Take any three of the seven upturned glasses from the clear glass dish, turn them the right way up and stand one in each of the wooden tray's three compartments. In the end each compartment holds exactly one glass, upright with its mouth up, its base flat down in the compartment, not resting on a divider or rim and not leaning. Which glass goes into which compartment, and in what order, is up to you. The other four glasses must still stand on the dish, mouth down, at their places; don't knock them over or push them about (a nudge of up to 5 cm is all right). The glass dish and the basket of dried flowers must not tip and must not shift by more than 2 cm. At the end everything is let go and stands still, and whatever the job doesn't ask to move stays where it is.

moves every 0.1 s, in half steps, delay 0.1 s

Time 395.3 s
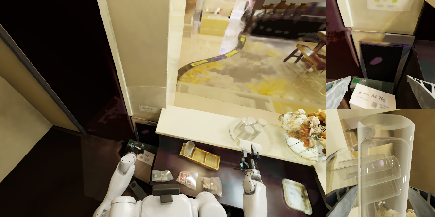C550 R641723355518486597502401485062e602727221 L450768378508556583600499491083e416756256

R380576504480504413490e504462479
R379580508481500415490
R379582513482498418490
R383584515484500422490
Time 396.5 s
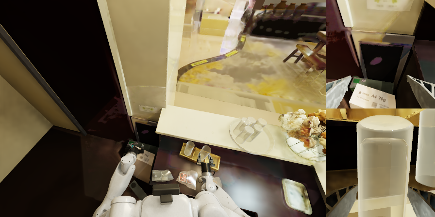C550 R583769363505501600400496505063e614728241 L450768378508556583600499491083e416756256

R491500508501500493490
R500496504
R503494503
R503496503
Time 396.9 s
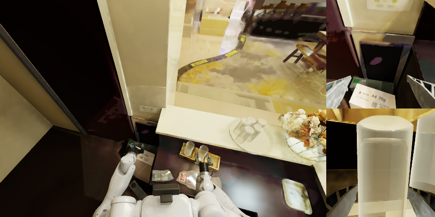C550 R580771364505501600400500505063e612731242 L450768378508556583600499491083e416756256

R503496503
R503494503
R501494502
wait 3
R504506509
R507514521
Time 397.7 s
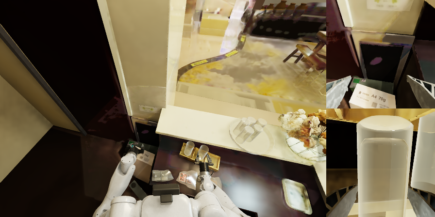C550 R581770364505500600400501505063e612731242 L450768378508556583600499491083e416756256

R507534517
R506546508
R503556503
R503554501
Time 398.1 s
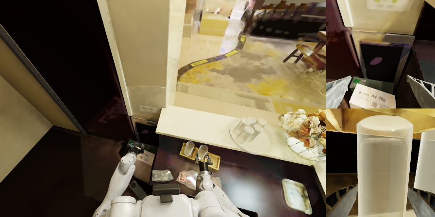C550 R582777367505500600400501505063e610736244 L450768378508556583600499491083e416756256

R500540500
R500528500
R500518500
R500514500
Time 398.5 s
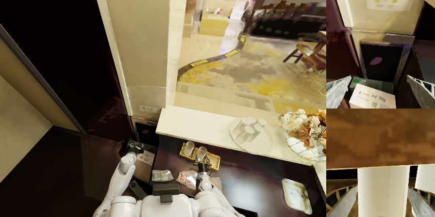C550 R582784367505500600400501505063e607740244 L450768378508556583600499491083e416756256

R500508500498500501521
R499510498498500501521
R499510498498500501517
R499510498
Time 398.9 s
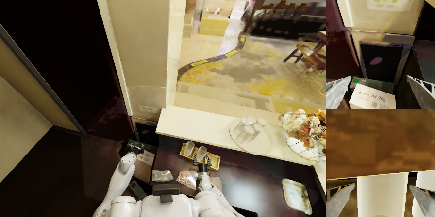C550 R582784367505499600400500505081e606741244 L450768378508556583600499491083e416756256

R499508498
R501508497
R501506497
R499506498
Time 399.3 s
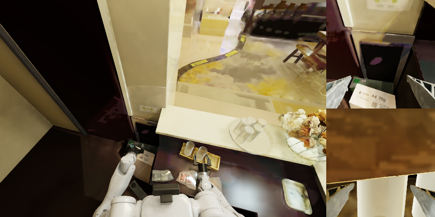C550 R582785367505500600400500505082e606741244 L450768378508556583600499491083e416756256

R499504498
hold
hold
hold
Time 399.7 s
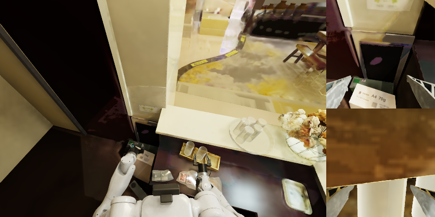C550 R582786367505500600400500505082e606740244 L450768378508556583600499491083e416756256

R500490489
R498480481499500503500
R498456460497498512500
R500438444496498521500
R503424436498500540500
